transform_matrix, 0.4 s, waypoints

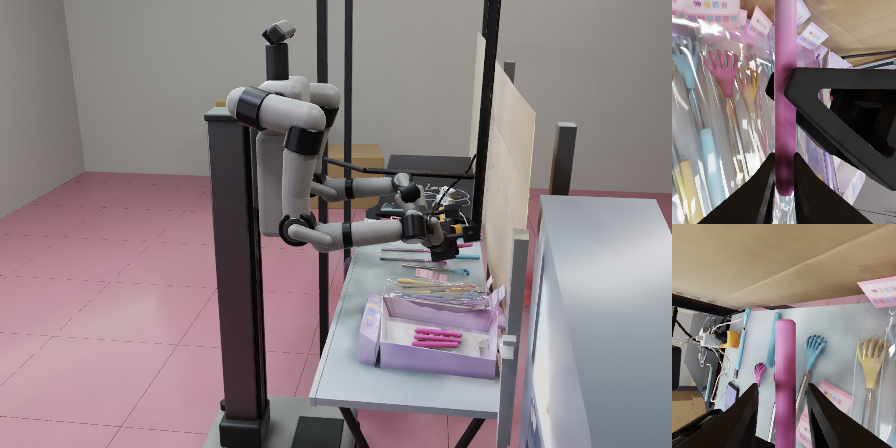R 510 -10 134, 48 77 -43, 16 -56 -82, 31. L 464 1 124, 41 -78 -47, -17 -57 80, 11. Base. Camera 371 -1763 828, -10 93 -34, 99 11 0
right matrix: 0.865 0.161 0.475 0.510 -0.319 -0.555 0.768 -0.010 0.388 -0.816 -0.429 0.134; gripper: 0.031
left matrix: 0.898 -0.172 0.406 0.464 0.244 -0.571 -0.783 0.001 0.367 0.802 -0.471 0.124; gripper: 0.011
base: 0.000 0.000 0.000

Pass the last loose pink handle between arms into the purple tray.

right matrix: 0.866 0.159 0.474 0.512 -0.318 -0.557 0.767 -0.007 0.387 -0.815 -0.432 0.131; gripper: 0.032
left gripper: 0.006
